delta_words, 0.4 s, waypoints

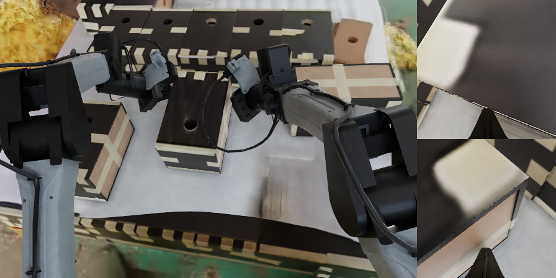R 0 583 535, -54 62 58, 74 1 68, 0. L -154 580 569, 70 64 31, 22 22 -95, 0. Camera 659, -9 81 58, 99 11 0

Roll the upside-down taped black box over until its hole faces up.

R left 41 near 61 tipaway 2 ccw 12 tipright 2 L right 38 down 10 near 71 cw 9 open 1
